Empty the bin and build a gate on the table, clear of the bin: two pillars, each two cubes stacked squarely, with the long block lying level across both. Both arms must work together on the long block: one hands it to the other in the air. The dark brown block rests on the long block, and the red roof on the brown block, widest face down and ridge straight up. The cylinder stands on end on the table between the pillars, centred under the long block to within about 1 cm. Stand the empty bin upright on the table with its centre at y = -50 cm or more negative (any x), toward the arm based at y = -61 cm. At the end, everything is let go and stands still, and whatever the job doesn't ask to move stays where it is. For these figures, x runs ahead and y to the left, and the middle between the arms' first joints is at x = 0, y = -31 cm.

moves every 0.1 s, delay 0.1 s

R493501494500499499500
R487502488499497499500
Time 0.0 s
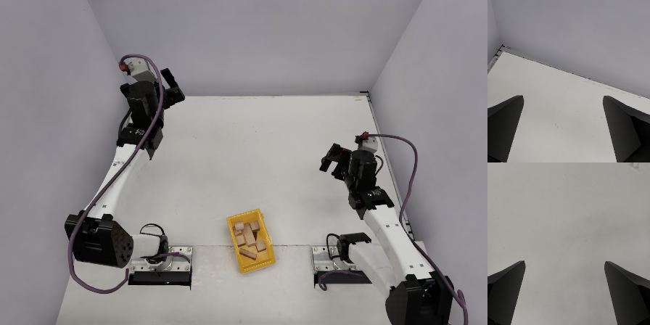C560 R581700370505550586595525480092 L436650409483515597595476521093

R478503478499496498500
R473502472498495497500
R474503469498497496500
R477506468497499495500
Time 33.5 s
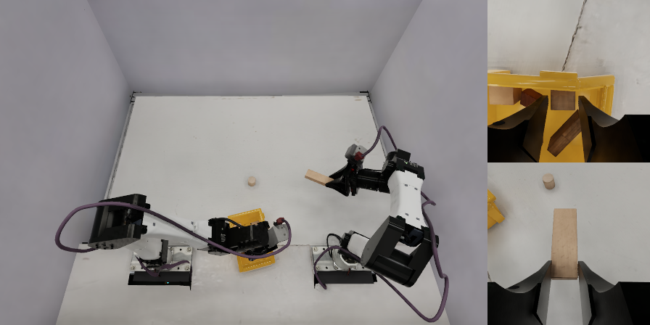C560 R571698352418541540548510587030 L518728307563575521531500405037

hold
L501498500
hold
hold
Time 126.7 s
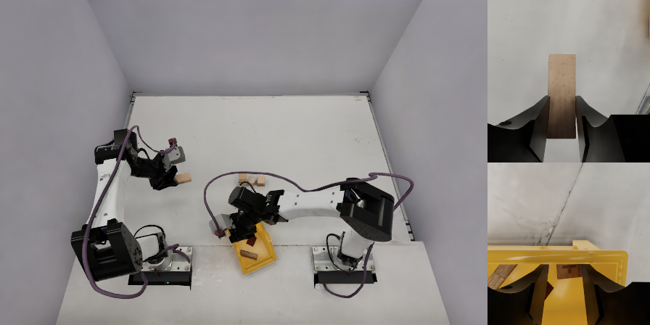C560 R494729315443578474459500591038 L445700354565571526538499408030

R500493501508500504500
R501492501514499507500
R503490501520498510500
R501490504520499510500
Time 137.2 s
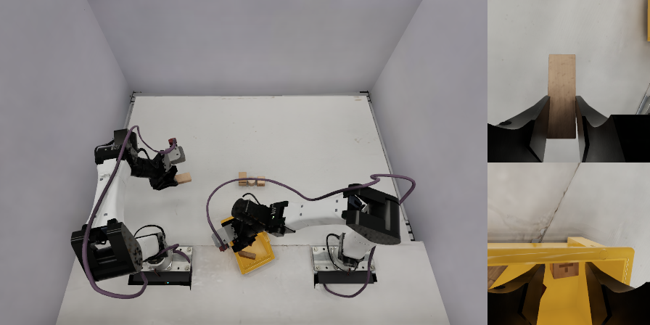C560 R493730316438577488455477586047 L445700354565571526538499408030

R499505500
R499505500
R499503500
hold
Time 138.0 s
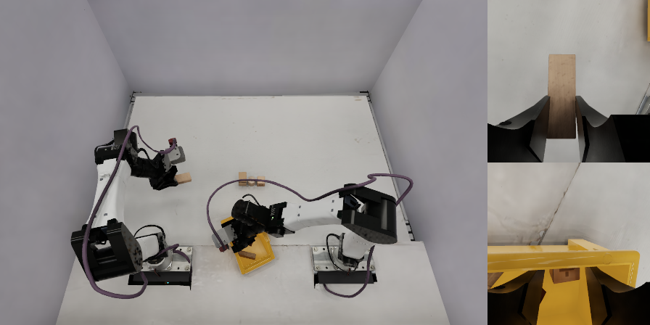C560 R492732316437577488455476586047 L445700354565571526538499408030

R502500500498500499491
R502500500497500499491
R503500498494500497493
R504500496490500495500
R504500494487499494500
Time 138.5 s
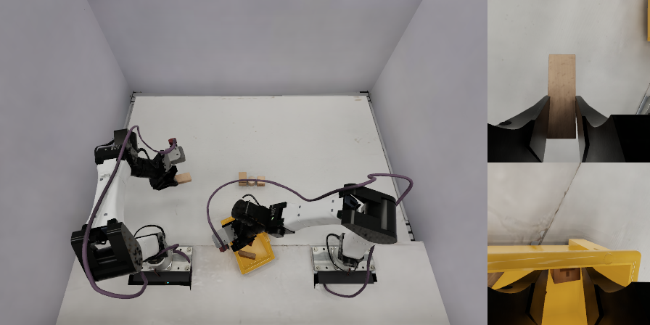C560 R493733315438577488455477586038 L445700354565571526538499408030

R503497494485499493500
R500494494484499494500
R500493493484498494500
R501494492486498495500
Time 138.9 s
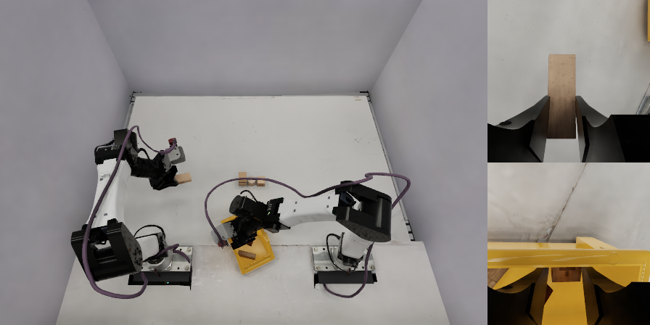C560 R494734315443579480454489588038 L445700354565571526538499408030

R502494492488498495500
R502494493491498497500
R501493495493499498500
R500493497494499499500
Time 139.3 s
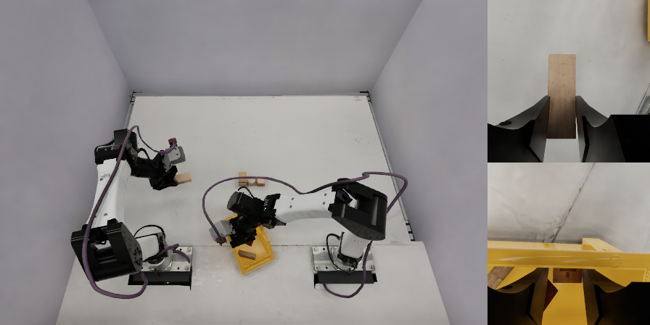C560 R494734314446580473453498588038 L445700354565571526538499408030

R499493498495499499500
R498494499496499500500
R498496498
R500499498
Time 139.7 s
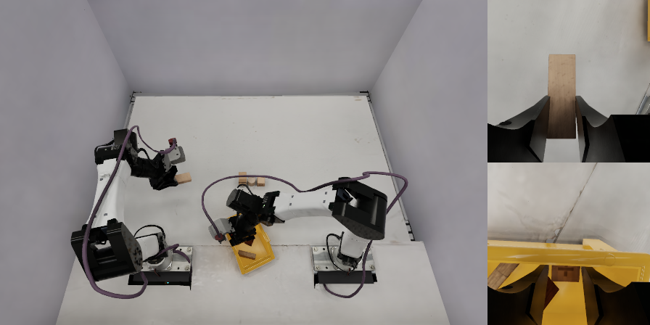C560 R494732313447579470453502588038 L445700354565571526538499408030

hold
hold
hold
hold
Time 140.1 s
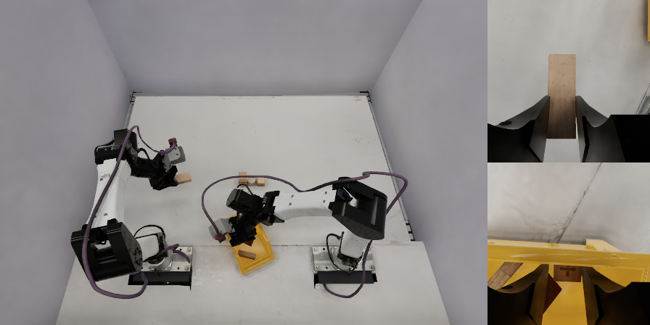C560 R494732313447579468452503588038 L445700354565571526538499408030

R499500501501500500462
R499500501501500500462
R499500501501500500470
R500500501501500500470
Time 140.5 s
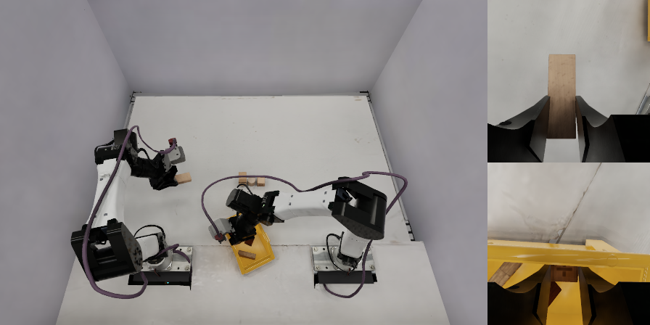C560 R494732313447579468452503588030 L445700354565571526538499408030

R500500502501500500470
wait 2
R500498501
R501497501
R502491501
R502486502
R503476500501501501490
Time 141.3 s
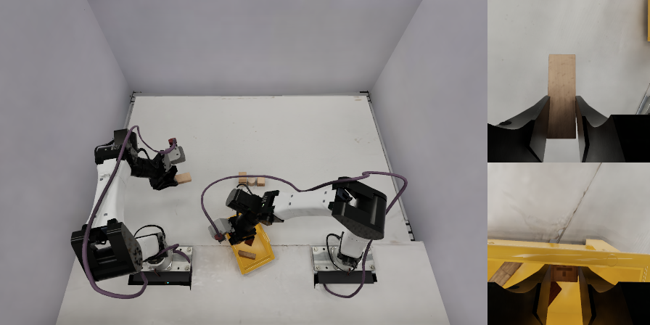C560 R494732313448579468452504588030 L445700354565571526538499408030

R504467499501502502490
R507454496502507502490
R510444494502511502490
R513441494501516501490
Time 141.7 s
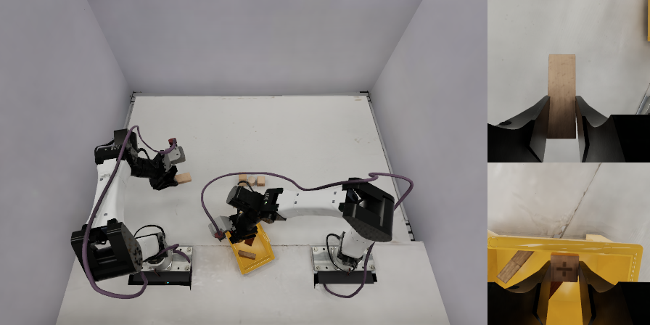C560 R495725313447579469454504589030 L445700354565571526538499408030

R516442491500518500490
R519455506500518498490
R522467522500517497490
R520481527500514497490
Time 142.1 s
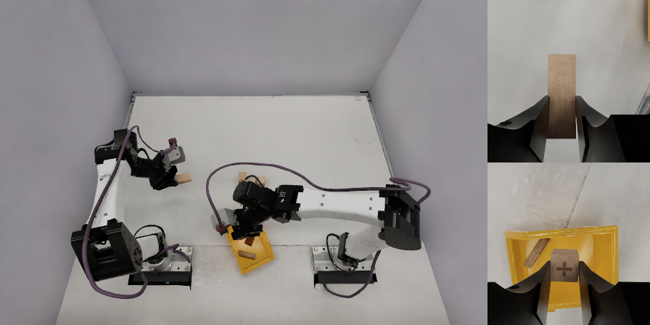C560 R498708311441577477466502594030 L445700354565571526538499408030

R521490535500512497490
R519492537501510498490
R517489540501508500490
R515490542502506502490
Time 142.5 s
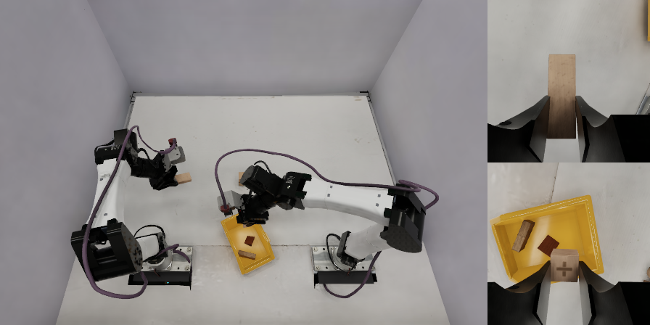C560 R503705322442580485480504598030 L445700354565571526538499408030

R514495542502504502490
R514500539501502501490
R513504538500501501490
R512505538500501501490
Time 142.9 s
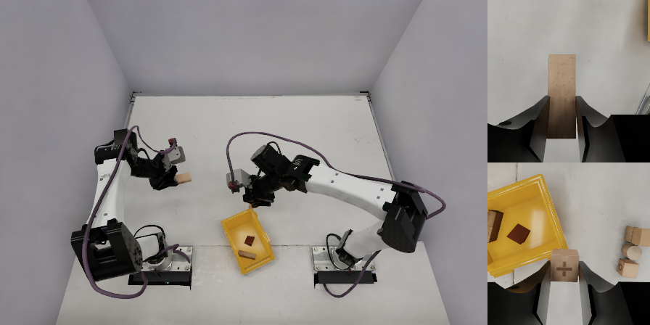C560 R508704337440580492490502599030 L445700354565571526538499408030

R512505538500502501490
R511507538500502501490
R510510538501502502490
R510512537501501502490
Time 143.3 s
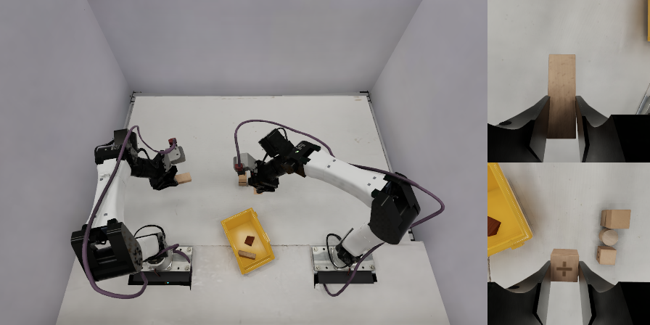C560 R513706351441580496497503600030 L445700354565571526538499408030

R509515536501501502490
R504514535502501503490
R501513532503500504490
R497507522503499504490
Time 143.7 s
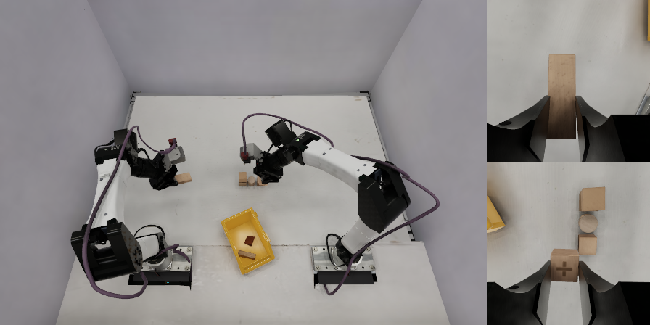C560 R518713362442582497503505600030 L445700354565571526538499408030

R494507516503498505490
R492507512504497505490
R491509511503497505490
R493511509503497504490
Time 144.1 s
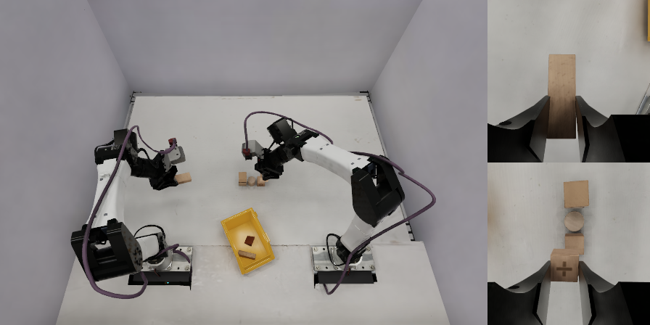C560 R518716366442581499504504600030 L445700354565571526538499408030

R494512506502498503490
R496509505502498503490
R497509503501498503490
R498511502500498502490
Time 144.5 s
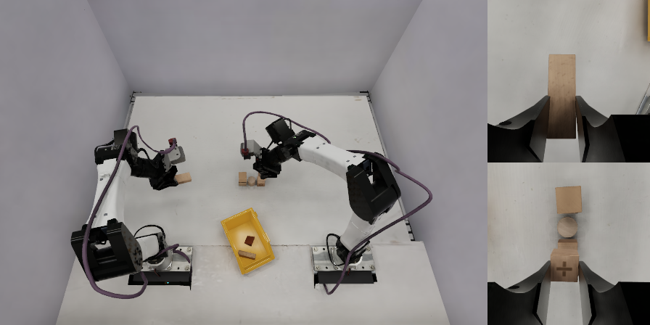C560 R517718369441580500503502600030 L445700354565571526538499408030

R498514501
R498513500
R498510499500498502490
R499507498501498503490
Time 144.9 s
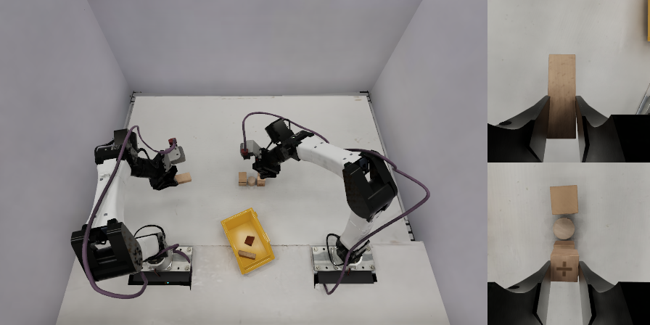C560 R517721370441581500503503600030 L445700354565571526538499408030

R499506497500498502490
R500506496
R500505495
R500505495
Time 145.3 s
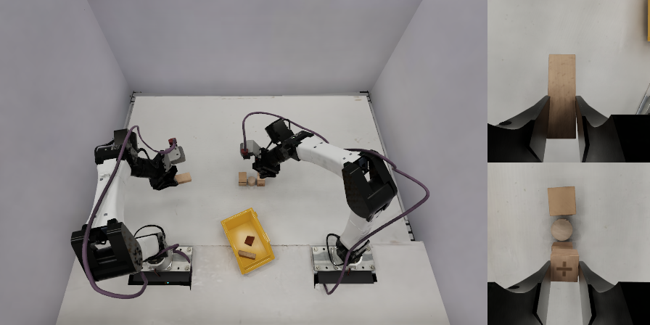C560 R516721370440580500503502600030 L445700354565571526538499408030

R500505496
R500504497
hold
hold
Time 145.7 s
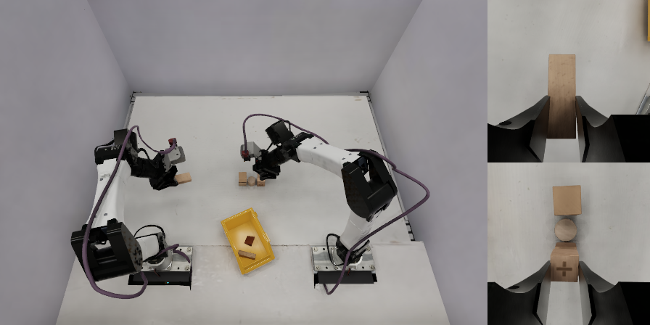C560 R517722369440580499501503600030 L445700354565571526538499408030

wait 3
R501502500
R501503500499498499490
R501506500
R501508500
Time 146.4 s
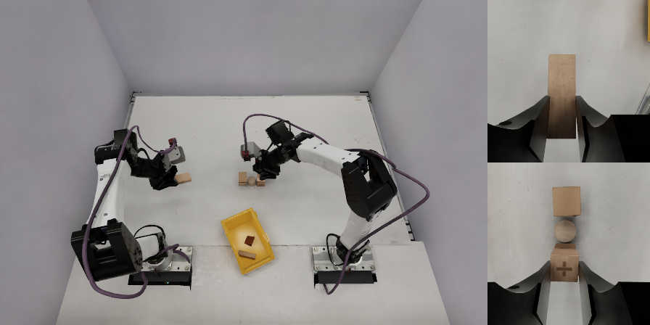C560 R516723369439579498500503600030 L445700354565571526538499408030

R500507500
R500505500
R499504500
R500504500
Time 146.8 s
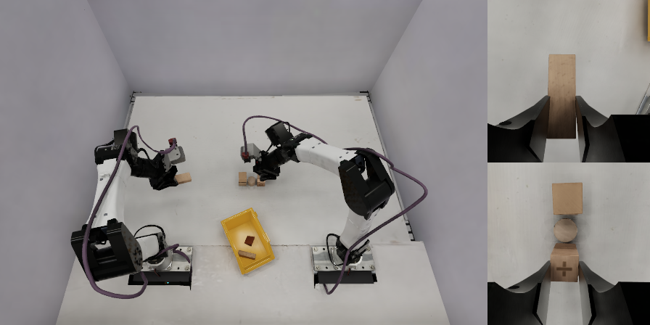C560 R517725369440580497499503600030 L445700354565571526538499408030

R499502500
hold
hold
hold
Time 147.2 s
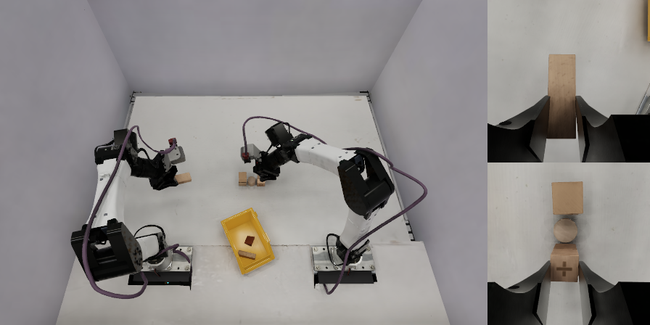C560 R517725369440580497499503600030 L445700354565571526538499408030

R500501500499499500520
R500501500499499500520
R500500500499499500520
hold
R500497500
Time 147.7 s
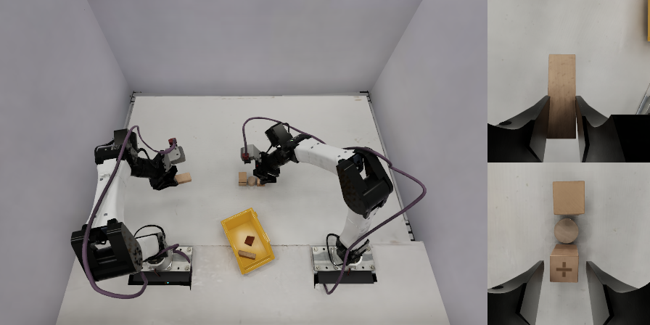C560 R517726369440580496498504600049 L445700354565571526538499408030

R500497501
R500497501
R500494501
R499490501
R499482501
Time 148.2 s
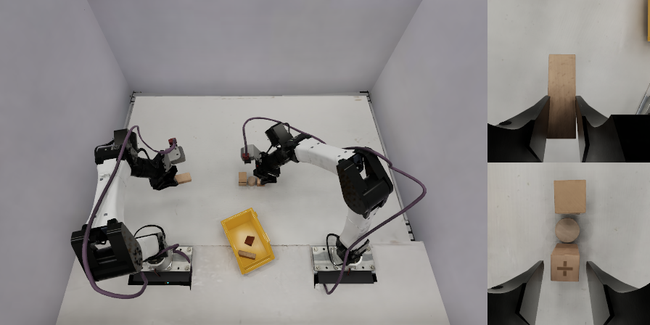C560 R517726369440580495498504600049 L445700354565571526538499408030

R499475501
R498467495501501500475
R497460489501501500475
R496464474501502499482
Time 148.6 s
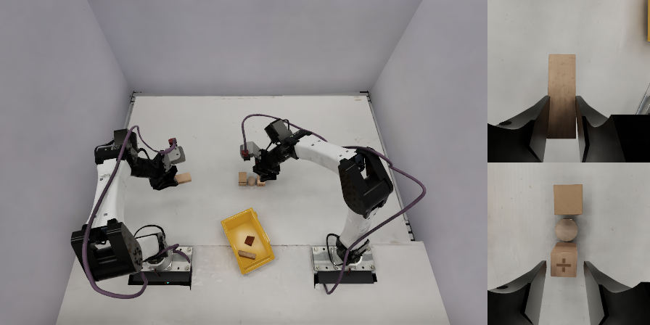C560 R517722369441580494498506600035 L445700354565571526538499408030

R495469463502504498500
R494478456501505497500
R499491451500507494500
R502498453499509493500
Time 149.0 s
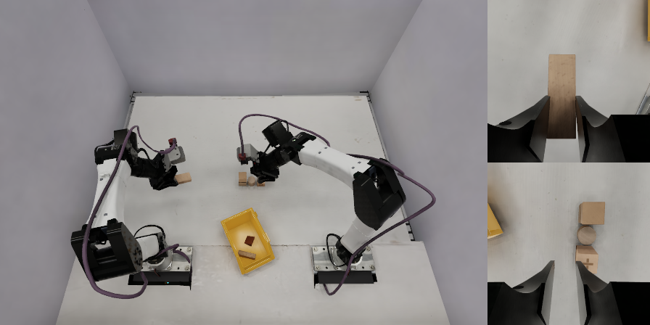C560 R514713359440580495497504600025 L445700354565571526538499408030

R502501455500511492500
R501500468501510495500
R500498471503511496500
R499498471503511496500
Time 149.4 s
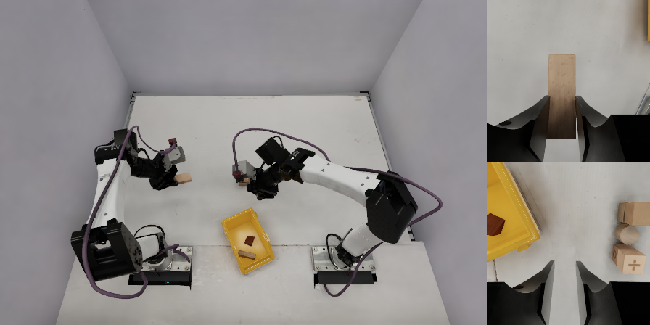C560 R513713344445583493500508600025 L445700354565571526538499408030

R498498463503511495500
R497497470503509497500
R498497471503511497500
R500499471503512497500
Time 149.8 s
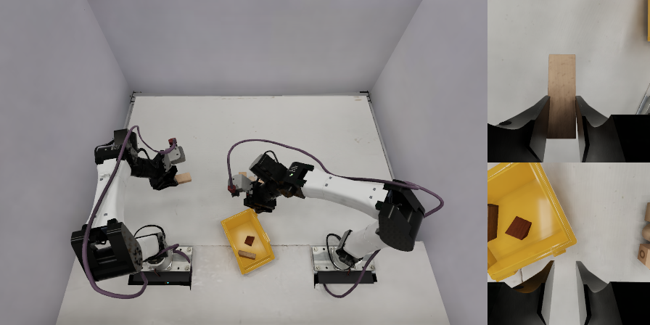C560 R512712332448585495502508600025 L445700354565571526538499408030

R499500464503512496500
R499499470503510497500
R499498472504512497500
R500499472504513497500
